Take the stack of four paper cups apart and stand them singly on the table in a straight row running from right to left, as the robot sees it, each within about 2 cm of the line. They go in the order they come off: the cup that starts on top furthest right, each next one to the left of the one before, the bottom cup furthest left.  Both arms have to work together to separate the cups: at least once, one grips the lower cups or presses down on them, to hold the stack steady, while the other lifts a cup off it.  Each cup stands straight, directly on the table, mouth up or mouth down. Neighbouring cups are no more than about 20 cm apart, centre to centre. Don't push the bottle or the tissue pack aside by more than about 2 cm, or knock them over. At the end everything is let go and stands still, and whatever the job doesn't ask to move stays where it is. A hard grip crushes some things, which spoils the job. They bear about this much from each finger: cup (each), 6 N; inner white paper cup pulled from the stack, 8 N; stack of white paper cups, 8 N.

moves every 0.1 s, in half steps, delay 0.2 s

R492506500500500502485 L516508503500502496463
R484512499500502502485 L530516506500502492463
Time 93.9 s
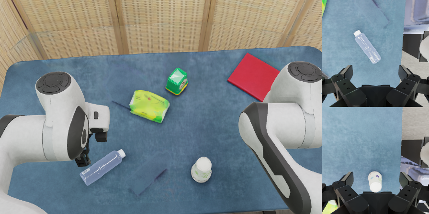C561 R572711336499600497501497400085e574623221 L445710331500600498505498400085e448624214

R462528500502504506489 L567536512501504486466
R446542499504506508500 L591552515499506480475
R430558498503506510500 L613564518499508474484
R424566498501508512500 L613566520500508470493
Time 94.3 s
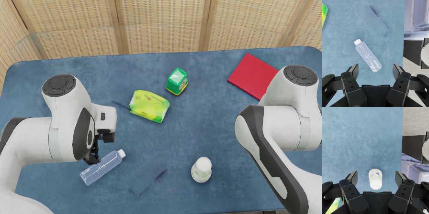C561 R567714336496600497499497400070e574623221 L454715332508600498503497400059e446623217

R422570500501508514500 L613566520502508468500
R426574500503508512500 L613568518500510468500
R434576499505510512500 L611572516500510468500
R436578497503508512500 L609574516500508468500
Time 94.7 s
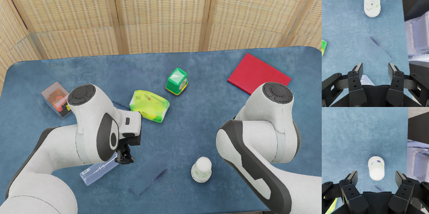C561 R549730335486599499493498400070e576621228 L481730335532595496494497400048e443618234

R450572499503506512500 L601576515501506472500
R458566502501506510500 L595574513501506476500
R474554503502504506500 L576566510501504484500
R482544501502502504500 L558556507501502488500
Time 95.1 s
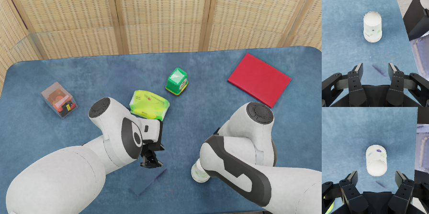C561 R539745334478598502487500401070e575618239 L503746337550586493488499401048e447616254

R490528503 L532536504502500494500
R492518500 L520522501
R496508502 L508508500
L504502500
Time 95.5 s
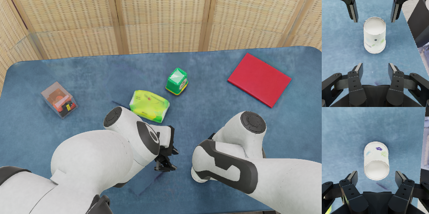C561 R536752334477597503487500401070e574616247 L511755338554584493487500401048e455617266

hold
hold
hold
hold
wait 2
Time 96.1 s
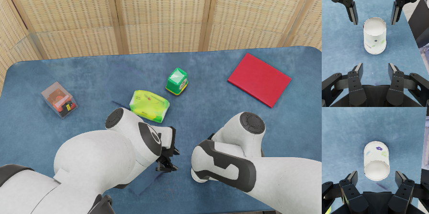C561 R536752335477597503487500401070e574616248 L511755337554584493487500401048e455618267

hold
R502506500 L504506500
R506512498 L508512500
R504520498 L520526499
R502522500 L530534500
R498524500500500500487 L538546498
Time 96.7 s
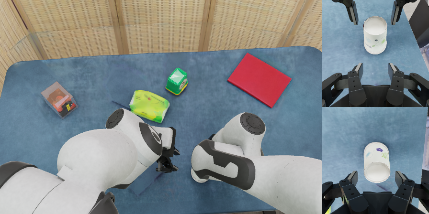C561 R537754335476597503487500401070e573616251 L513758338554584493487500401048e458619270

R500524500500500500487 L538550498
R500518502500500500490 L534546498
R500514502 L530540500
R498512502 L524530501
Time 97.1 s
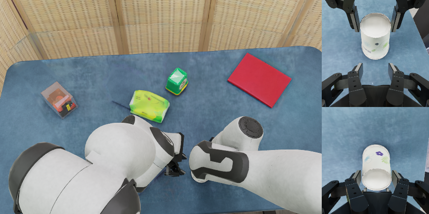C561 R537759334477597503487500401057e572616257 L520768337554584493487500401048e465622277

R498512500 L520526499
R500512500 L512516499
R500508500 L508508498
R500506500
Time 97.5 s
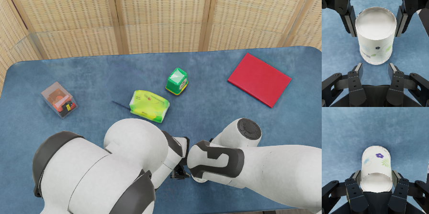C561 R536762335477597503487500401057e570616260 L524773336554584493487500401048e470625282

R500504500
hold
hold
hold
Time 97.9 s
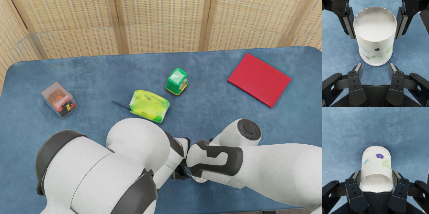C561 R536762335476597503487500401057e570616261 L525774336554584493487500401048e470626283

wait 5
R502504498
R502504498
R502504498
R502504498
R502498498
R502492498
R502488498
R502484498
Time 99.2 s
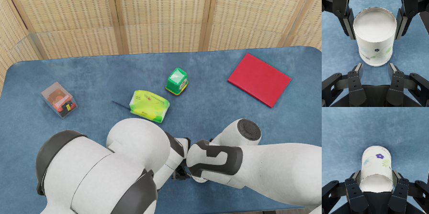C561 R536762335477597503487500401057e570616261 L525774336554584493487500401048e470626283

R500490498
R500496498
hold
hold
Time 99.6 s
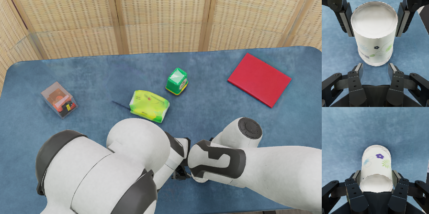C561 R536760335476597503487500401057e571616259 L525774336554584493487500401048e470626283

hold
L506506500
L510514499
L512516499
L508512500
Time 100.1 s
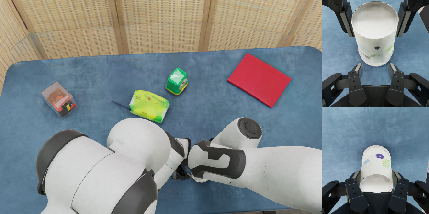C561 R536760335477597503487500401057e571616258 L526775336554584493487500401048e471626283

L504506502
L502508500
L502510500
L502508500
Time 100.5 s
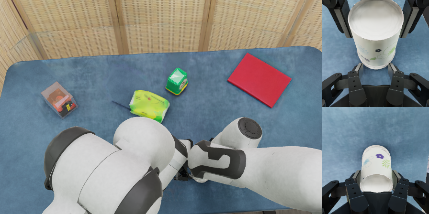C561 R536760335477597503487500401057e571616258 L527777336554584493487500401048e473627285

L500506500
L500506500
L500506500
L500506500
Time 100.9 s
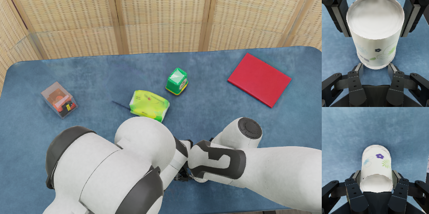C561 R536760335477597503487500401057e572616256 L527777336554584493487500401048e473628285

L500506500
L500506500
L500506500
L500506500
R500482500 L500506500
R500466500 L500506500
R500428498 L500506500
R500404498 L500506500
R510404499 L500506500
R518422499 L500506500
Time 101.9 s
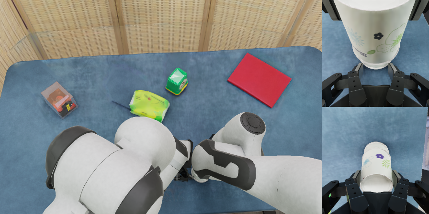C561 R536747335477597504486500401057e575617245 L527777336554584493487500401048e473628285

R548462501 L500506500
R572480504 L500506500
R608500504 L492492502
R626508505 L484478501
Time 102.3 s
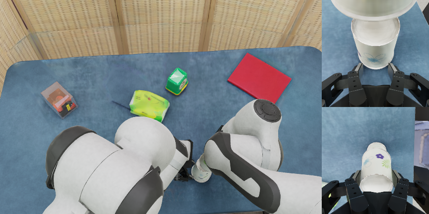C561 R546736335477597503486500401057e577620230 L527777336554584493487500401048e472627285

R632518505 L454444504
R628524507 L432416502
R624534509 L408406499
R626540511 L400412497
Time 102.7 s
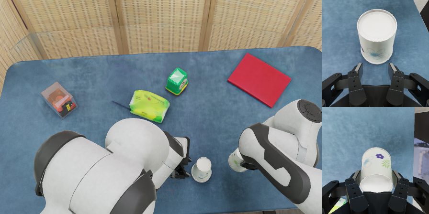C561 R573739335477597503486500401057e577620231 L519768338554584494488501401048e465623278

R622552508 L398426497
R616560508 L402432499
R596568509 L420448498
R576570510 L434460495
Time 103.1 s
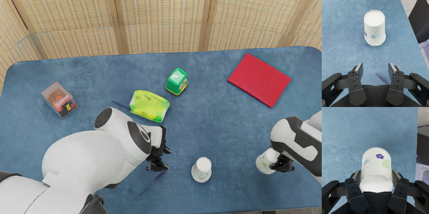C561 R599749336477597503486500401057e579617246 L499751339554584494488501401048e451617262

R546566510 L460476494498502500537
R530560508 L472484495498502500537
R512540507 L490494495498502500534
R506526506 L496498498498500500526
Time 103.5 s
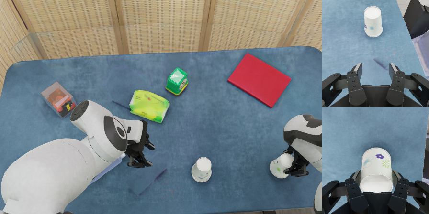C561 R610761336477597502486499401057e583617264 L489745339554584493487500401055e445616254

R502510506 L500498496500500500518
R502504504 L500498498500500500509
R502502502502500500513
R502502502502500500513
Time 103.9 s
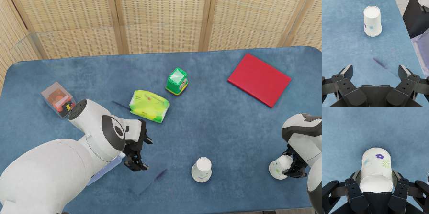C561 R611766337476597503487500401057e583618271 L489745338554584493487500401085e444616254

R502502502500500500510
hold
hold
hold
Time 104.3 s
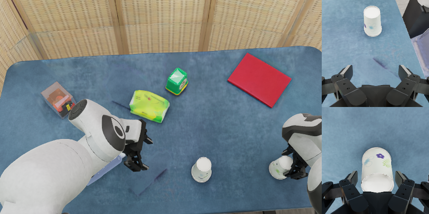C561 R611766337476597503487500401070e583618271 L489745338554584493487500401085e444616253

hold
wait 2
R500482500
R500464500
R474444497
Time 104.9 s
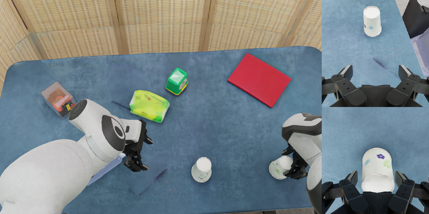C561 R611766337477597503487500401070e583618268 L489745338554584493487500401085e444616253

R450442491
R402456491
R376470493
R360486493
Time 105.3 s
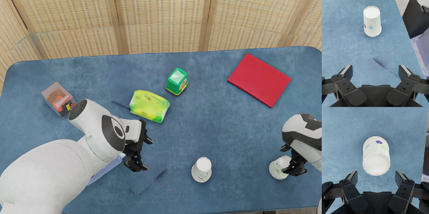C561 R601755337476597503487500401070e582616255 L489745338554584493487500401085e444616253

R362492495
R362498495
R362500495
R366504495
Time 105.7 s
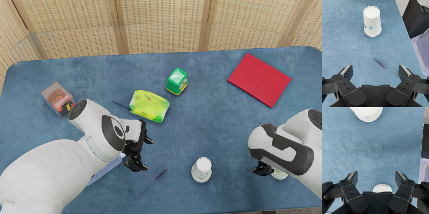C561 R571753336476597502487499401070e579617246 L488745338554584493487500401085e444616253

R372506495
R394508496
R414508499
R448506501
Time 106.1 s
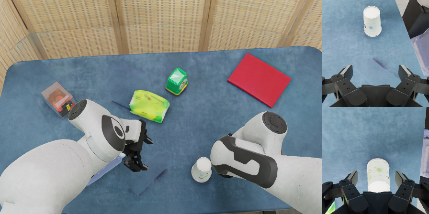C561 R544754334476597503487500401070e577616247 L488745338554584493487500401085e444616253

R468504500
R490502499
hold
hold
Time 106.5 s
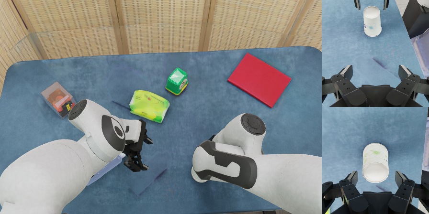C561 R537755334476597503487500401070e575616251 L488745338554584493487500401085e444616253

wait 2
R500512502
R502524502
R502532502500500500484
R500528502502500500484
